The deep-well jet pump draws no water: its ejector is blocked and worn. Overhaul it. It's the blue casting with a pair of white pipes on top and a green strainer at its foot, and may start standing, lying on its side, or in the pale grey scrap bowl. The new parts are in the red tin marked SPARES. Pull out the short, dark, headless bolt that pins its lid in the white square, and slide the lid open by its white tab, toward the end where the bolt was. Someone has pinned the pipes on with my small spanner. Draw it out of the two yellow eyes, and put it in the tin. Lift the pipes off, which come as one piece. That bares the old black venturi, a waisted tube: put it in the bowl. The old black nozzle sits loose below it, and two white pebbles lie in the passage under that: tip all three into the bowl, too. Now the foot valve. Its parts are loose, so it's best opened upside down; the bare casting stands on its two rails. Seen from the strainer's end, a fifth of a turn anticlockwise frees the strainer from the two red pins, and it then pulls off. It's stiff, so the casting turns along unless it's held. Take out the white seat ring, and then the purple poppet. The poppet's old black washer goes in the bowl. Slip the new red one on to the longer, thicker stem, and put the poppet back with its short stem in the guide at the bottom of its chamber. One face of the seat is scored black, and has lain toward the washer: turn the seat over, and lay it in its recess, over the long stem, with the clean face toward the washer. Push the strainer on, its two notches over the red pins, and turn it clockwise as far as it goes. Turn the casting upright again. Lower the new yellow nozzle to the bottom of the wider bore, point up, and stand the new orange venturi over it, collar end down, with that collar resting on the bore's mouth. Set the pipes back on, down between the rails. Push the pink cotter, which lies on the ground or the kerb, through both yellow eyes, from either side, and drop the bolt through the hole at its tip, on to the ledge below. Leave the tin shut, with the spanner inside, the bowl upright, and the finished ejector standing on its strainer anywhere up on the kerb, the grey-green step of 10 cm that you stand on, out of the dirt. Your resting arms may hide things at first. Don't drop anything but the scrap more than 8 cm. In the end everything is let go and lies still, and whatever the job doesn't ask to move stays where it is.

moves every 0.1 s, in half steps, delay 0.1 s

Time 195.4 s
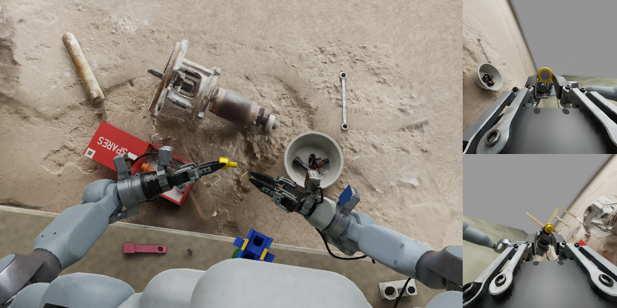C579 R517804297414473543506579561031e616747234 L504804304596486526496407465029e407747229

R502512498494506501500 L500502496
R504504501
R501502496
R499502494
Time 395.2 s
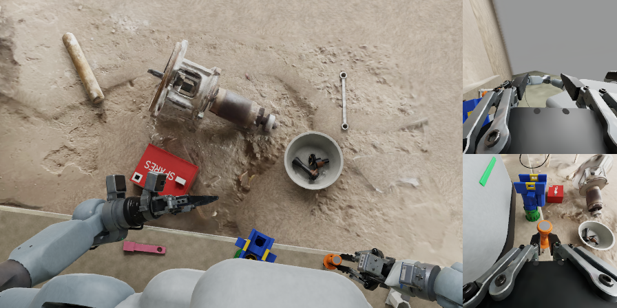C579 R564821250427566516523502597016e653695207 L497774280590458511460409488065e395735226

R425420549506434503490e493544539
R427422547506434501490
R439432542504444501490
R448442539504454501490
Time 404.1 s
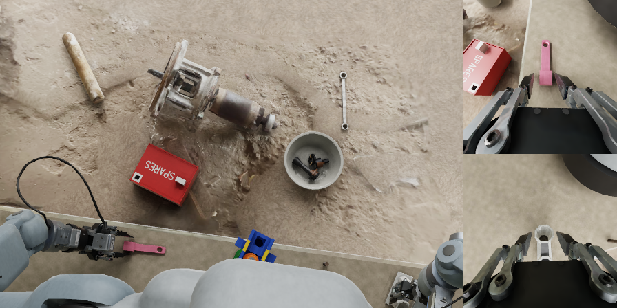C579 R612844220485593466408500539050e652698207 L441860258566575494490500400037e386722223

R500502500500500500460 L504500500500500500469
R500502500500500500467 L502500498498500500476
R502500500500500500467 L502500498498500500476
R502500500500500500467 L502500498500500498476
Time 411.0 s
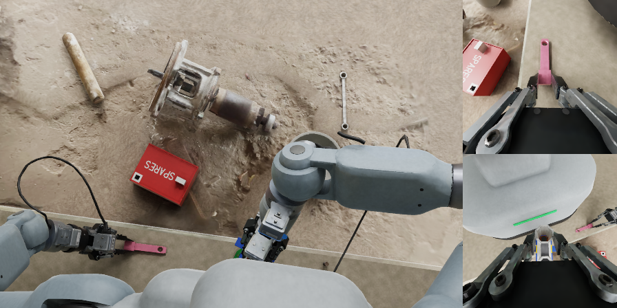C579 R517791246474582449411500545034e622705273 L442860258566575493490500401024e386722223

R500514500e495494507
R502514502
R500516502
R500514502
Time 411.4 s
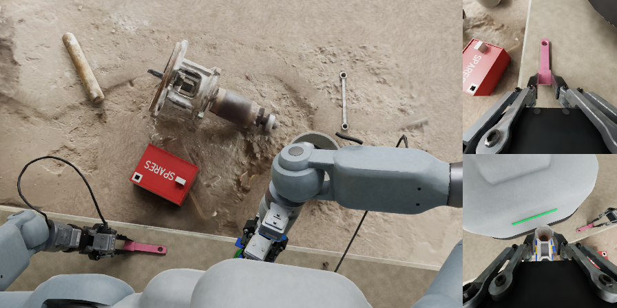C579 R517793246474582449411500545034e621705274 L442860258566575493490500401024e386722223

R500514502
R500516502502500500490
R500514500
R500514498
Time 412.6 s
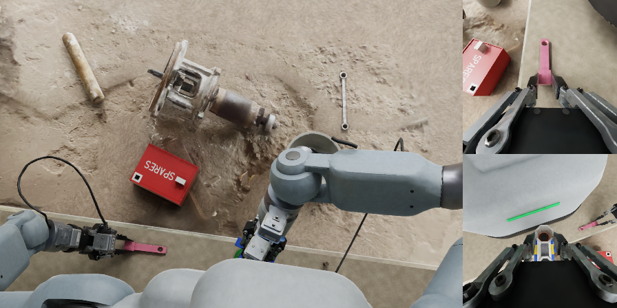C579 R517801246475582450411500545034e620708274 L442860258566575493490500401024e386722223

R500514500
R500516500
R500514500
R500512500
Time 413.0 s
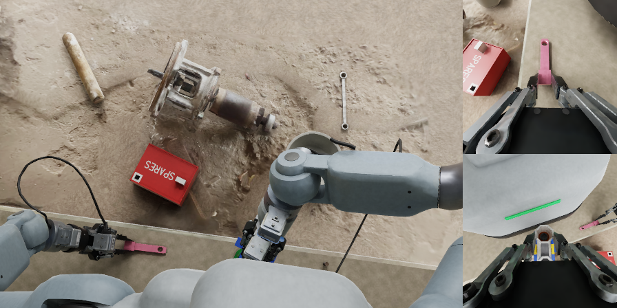C579 R517803246475583450411500545034e620709274 L442860258566575493490500401024e386722223

R500512500
R500512500
R500510500
R500500500
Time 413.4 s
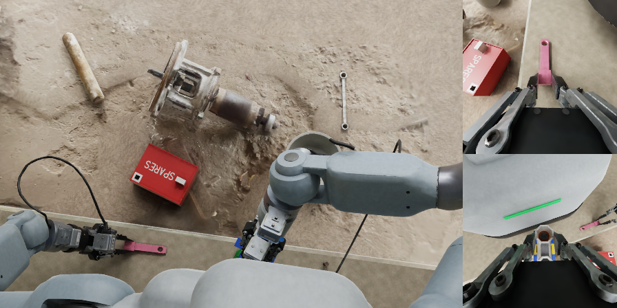C579 R517804246474582449410500544034e619710274 L442860258566575493490500401024e386722223

hold
hold
hold
L500474500
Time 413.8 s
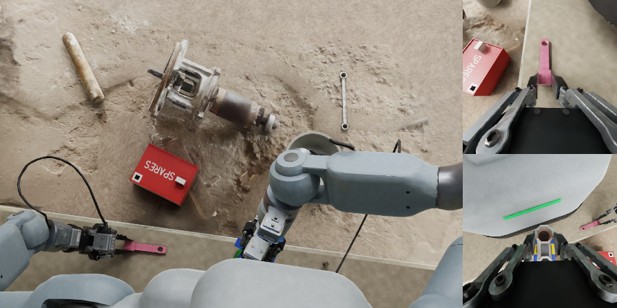C579 R517804246474582449411500545034e619710274 L442860258566575493490500401024e385721224

L500448500
L521418506500506500490
L550402510500512500490
L574394515501516496490
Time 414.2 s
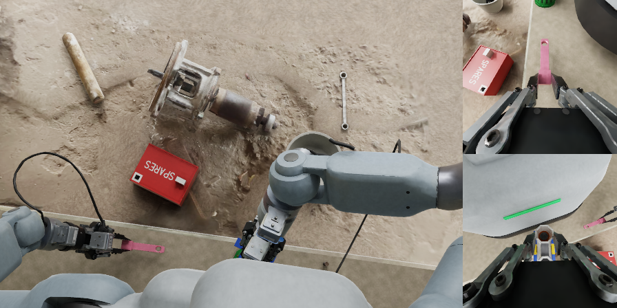C579 R517804246474582449411500545034e619710274 L443849259565576492488499401024e381712225

L582396514501516496490
L582400514500516496490
L585398516500518496490
L593416523501520496490
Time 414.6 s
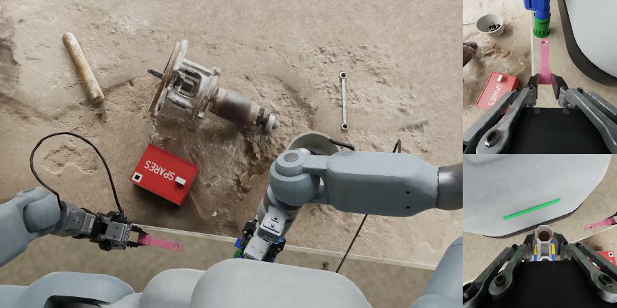C579 R517804246474582450411500545034e619710274 L457829261564575484478499402024e378701230

L606432527501522496490
L619460532501524496490
L623480537503524496490
L605494535503518496490e551616508
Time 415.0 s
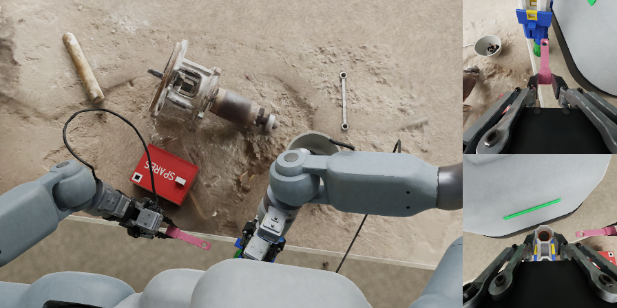C579 R517804246474582450411500545034e619710274 L477819265562574473462498407024e380709232

L582498526501516496490e550592514
L541500519500506498490
L514500512
L496502500
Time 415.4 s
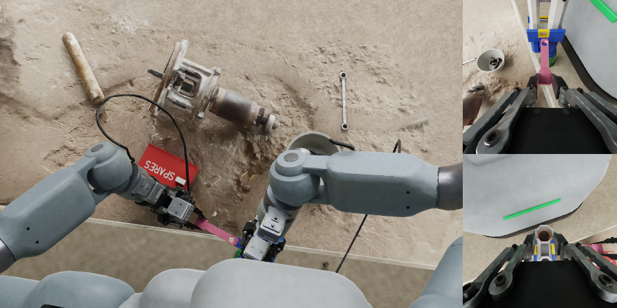C579 R517804246474582450411500545034e619710274 L491819270561573469454500411024e388725234

hold
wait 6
L506500499
L512500499
L518498498
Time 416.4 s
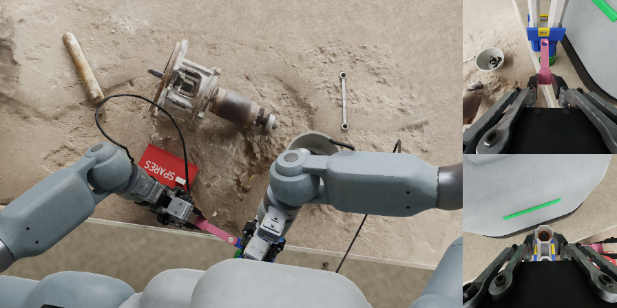C579 R517804246474582450411500545034e619710274 L491819269561573469455499411024e388725234

L518498498502500500490
L514498498
L514498496
L513500494
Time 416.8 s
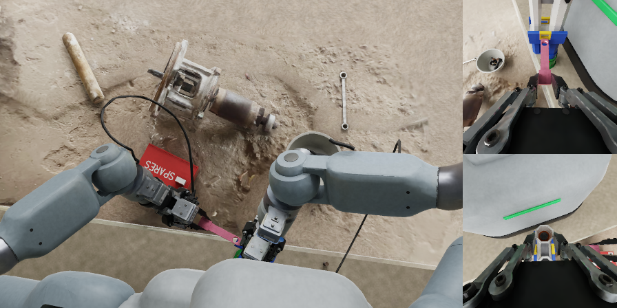C579 R517804246474582450411500545034e619710274 L494819269561573469455500411024e389726234

L513500494
L513500492
L515500492
L515500494
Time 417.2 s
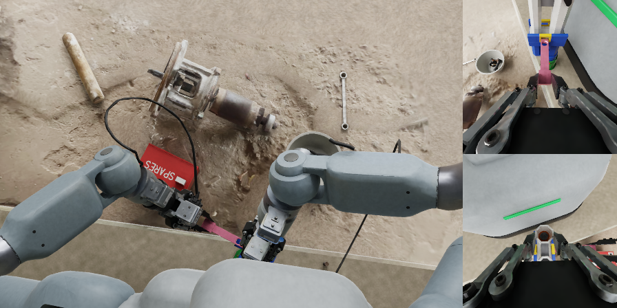C579 R517804246474582450411500545034e619710274 L496819268561573469455500411024e390727234

L515500494
L515498494
L514498496
L516498496
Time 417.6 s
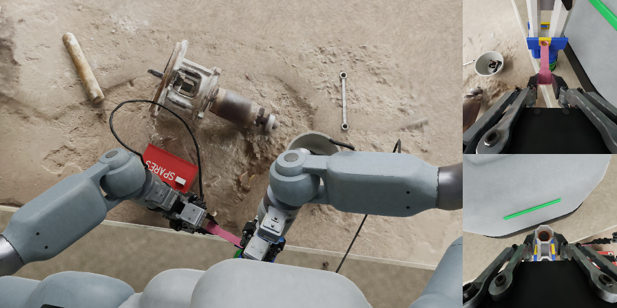C579 R517804246474582450411500545034e619710274 L498819266560573469455500411024e390728234

L515500494
L516500496
L516500496
L516500496
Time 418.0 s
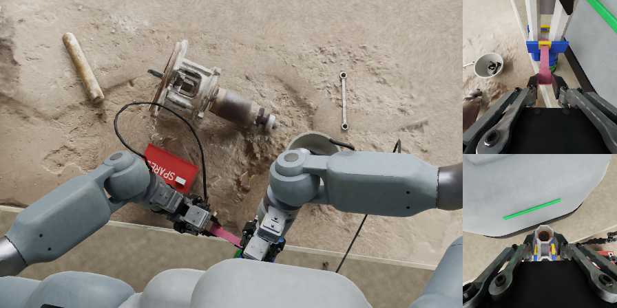C579 R517804246474582450411500545034e619710274 L501819265561573469455500411024e391730234

L514498496
L514498496
L516498496
L516498496
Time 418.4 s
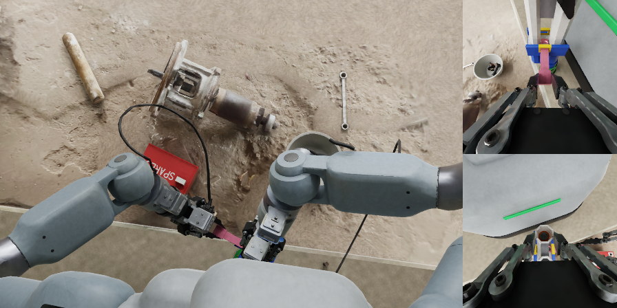C579 R517804246474582450411500545034e619710274 L503819264560573469455500411024e392731233

L516500496
L516500496
L516498496
L514498496
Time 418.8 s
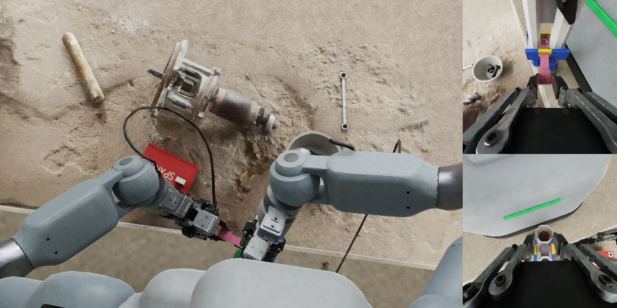C579 R517804246474582450411500545034e619710274 L505819263561573469455500411024e393732233

L516498496
L514500496
L516498496
L516500496
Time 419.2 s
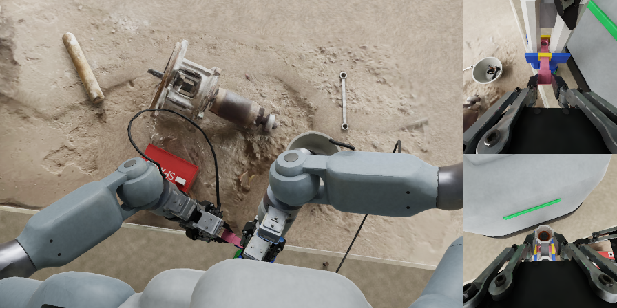C579 R517804246474582450411500545034e619710274 L507819262561573469455500411024e394733233

L516498496
L514498496
L516498496
L516500496
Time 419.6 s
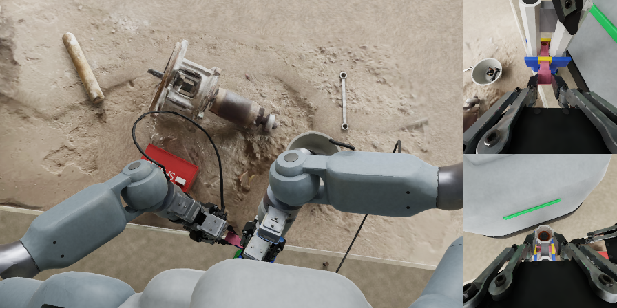C579 R517804246474582450411500545034e619710274 L510819260560573469455500411024e395734233

L516500496
L514498498
L514498498
L512500499
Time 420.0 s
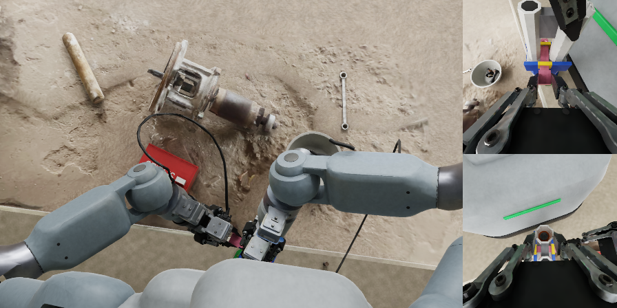C579 R517804246474582450411500545034e619710274 L512819259560573469455499411024e396736233

L512500499
L512498499
L512498499
L508500501
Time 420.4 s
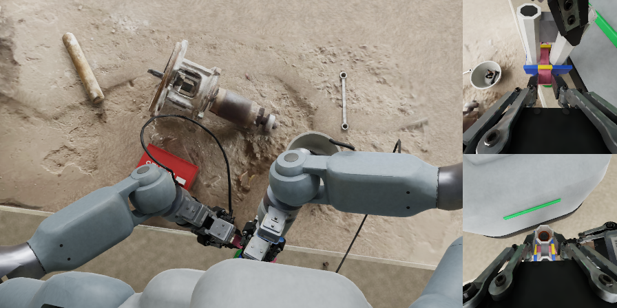C579 R517804246474582450411500545034e619710274 L514819258560573469455500411024e397737233

L506500501
L506498501
L506498501
L506500501
L506500501
L504498501
L504498501
L504500501502500498516
L504500501502500498516
L504500501500500498515
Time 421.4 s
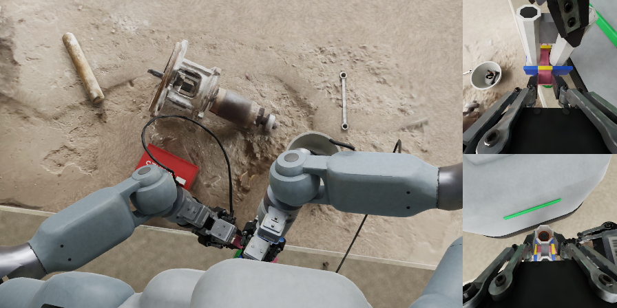C579 R517804246474582450411500545034e619710274 L514819258561573469455500411029e397737233

L502500502500500500505
hold
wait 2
R500500500500498500523
R500500500500498500523
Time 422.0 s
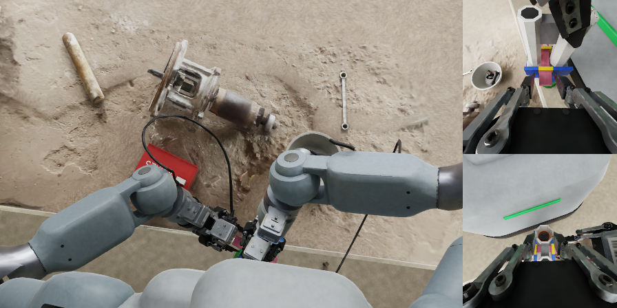C579 R517804246474582450411500545034e619710274 L515819258561573469455500411039e397737232

R500500500500500500521
R498498500498500500507
hold
hold
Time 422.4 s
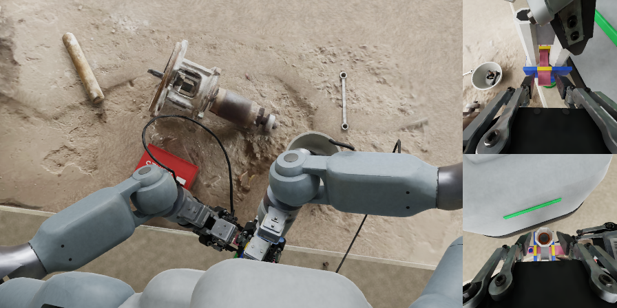C579 R517805246475583450411500545055e619710274 L515819258561573469455500411039e397737233

hold
hold
L489484505
L475470511
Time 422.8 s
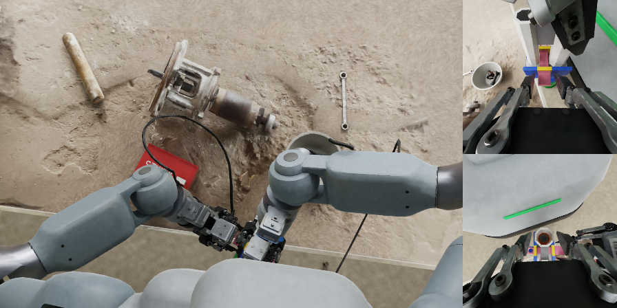C579 R517804246475582449410500545055e619710274 L515818258561573469455500411039e396736233

L464462520
L464458519
R508474515 L464458519
R516450532 L466460518
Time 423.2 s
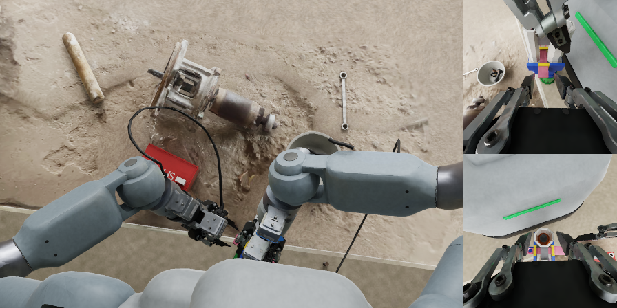C579 R517804246475582449410500544055e619710274 L509812261561573469455500411039e392731233

R537426554504504501475 L479476513
R556416560504506501475 L493492505
R589464537504516500481
R610518511504524500494
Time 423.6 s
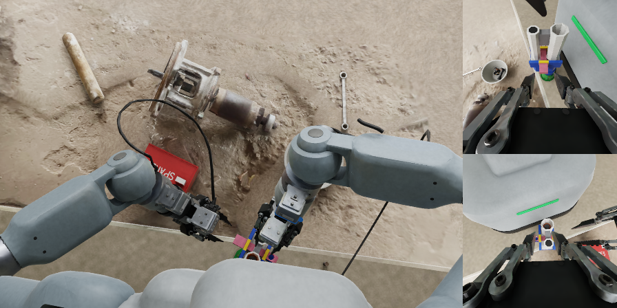C579 R526791255472582450412499548034e628700268 L505807263561573470455500411039e389727234

R619558485500528498500
R610572480498526498500
R595592482498522498500
R585606488500520498500e526526430
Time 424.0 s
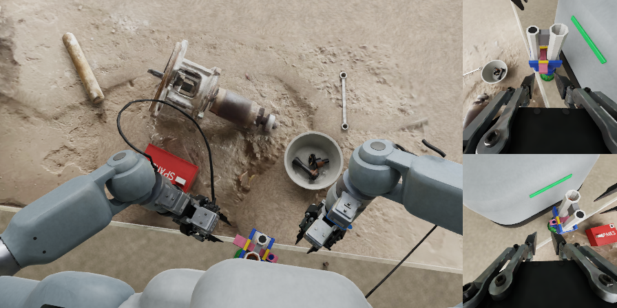C579 R548802255465583457422499562031e643697249 L505807263561573470455500411039e389727234

R577614485498518498500e514536446
R571618487498518498500
R571622491500518498500
R575622489500516498500
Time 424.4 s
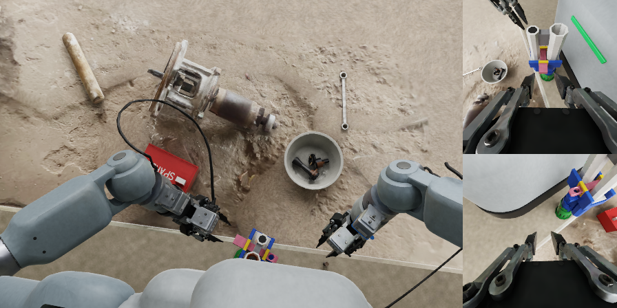C579 R562824254459583462430498571031e646703240 L505807263561573470455500411039e389727234

R565604486498514496500
R555588489498512496500
R532548494500506498500e495524491
R515518494e499512488
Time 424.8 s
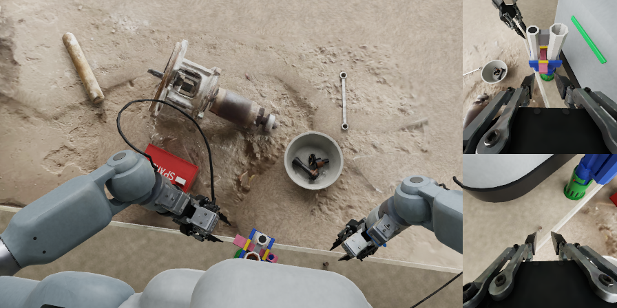C579 R572841252457583465436499577031e644709238 L505807263561573470455500411039e389727234

R500500500
R500500500
hold
hold
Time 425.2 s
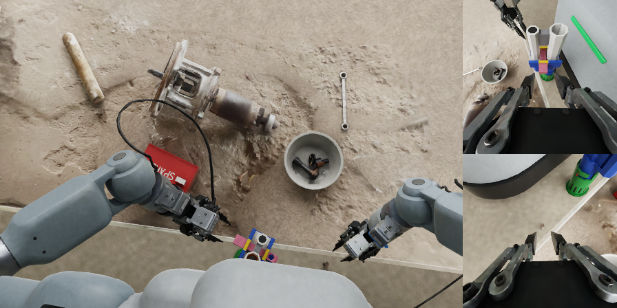C579 R574844252457584466437499577031e644711237 L505807263561573470455500411039e389727234

R491522491
R482542482
R477554473
R480556472
R485544478
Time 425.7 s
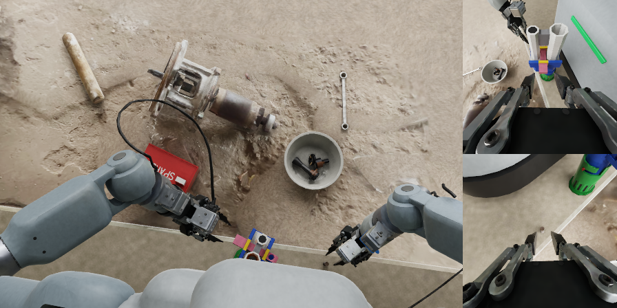C579 R570851249457584466437499577031e641715239 L505807263561573470455500411039e389727234

R490532485
R497518492
R500510496
R502504500500500500469
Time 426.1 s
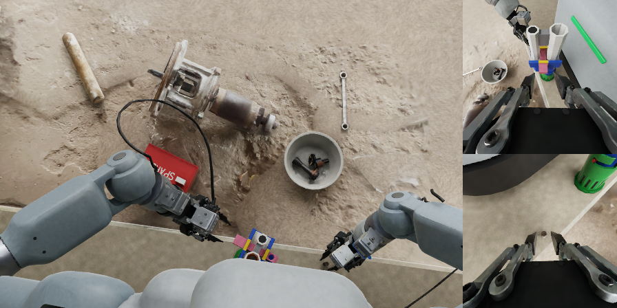C579 R568857246457584466437499577031e639719240 L505807263561573470455500411039e389727234

R500502500500500500469
R500502500500500500480
R500500500500500500490
R500500500500500500490
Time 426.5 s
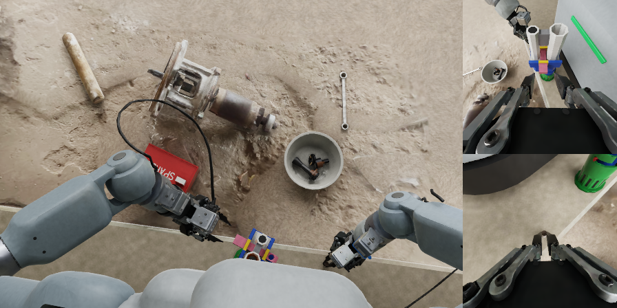C579 R568857246457584466437499577010e639718239 L505807263561573470455500411039e389727234

R500500500500500500490
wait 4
R498470500
R498438500
R463406507500520500490
R427394511502538502490
R402386508502544504490
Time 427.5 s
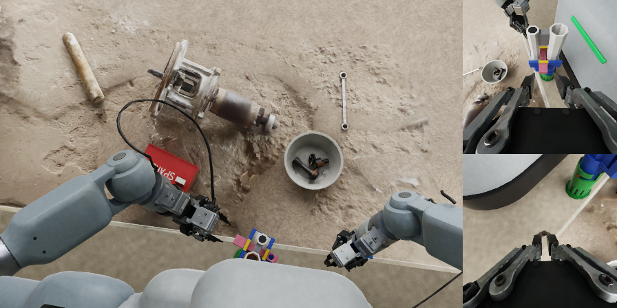C579 R565845247455584470445501584010e644712235 L505807263561573470455500411039e389727234

R400388508500546504490
R398388508500546504490e519478443
R402390504500546504490e514486446
R412404503500540504490
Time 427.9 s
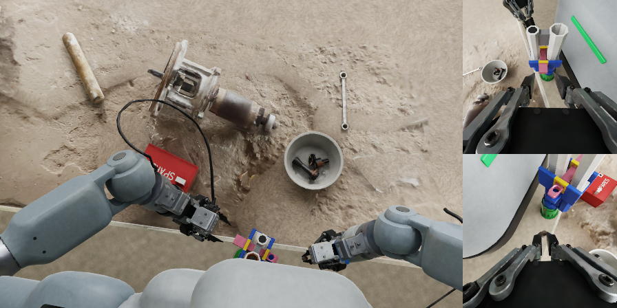C579 R548824250448585488477500597010e649705225 L505807263561573470455500411039e389727234

R426420501502532502490
R458454499502516502490
R481478494
hold
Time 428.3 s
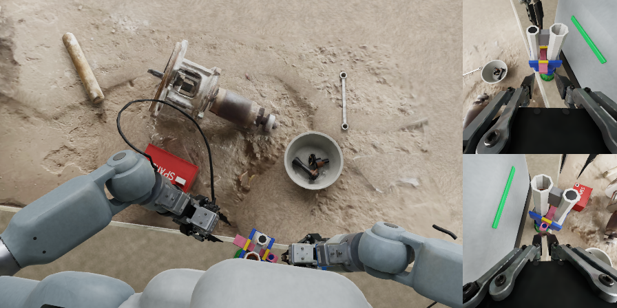C579 R536812250446584498495499600010e650705221 L505807263561573469455500411039e389727234

hold
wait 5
R490500497
R481500496498500502490
R474500499
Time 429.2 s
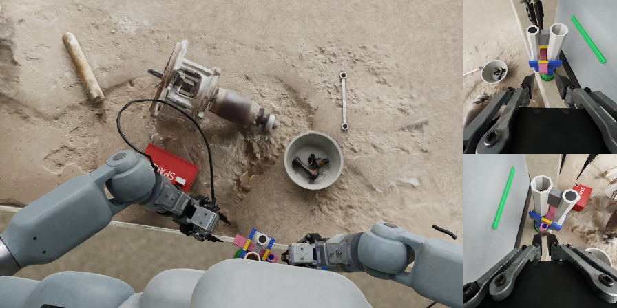C579 R535811250445584498495499600010e650705221 L505807263561573469455500411039e389727234

R474502503
R478506503
R482506502
R490510501
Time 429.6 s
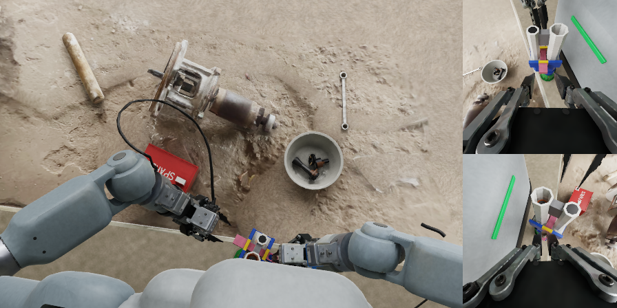C579 R530811250445583497495500600010e648709224 L505807263561573469455500411039e389727234

R496514502
R502512502
R502506502
R502504502
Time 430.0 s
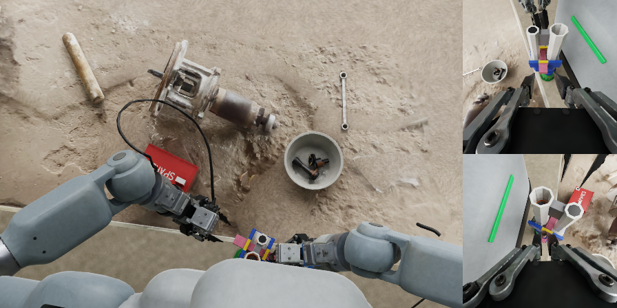C579 R529813250445583497495500600010e647710225 L505807263561573469455500411039e389727234

R502504502
R502504502
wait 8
R500502500
R498506500
R498508498
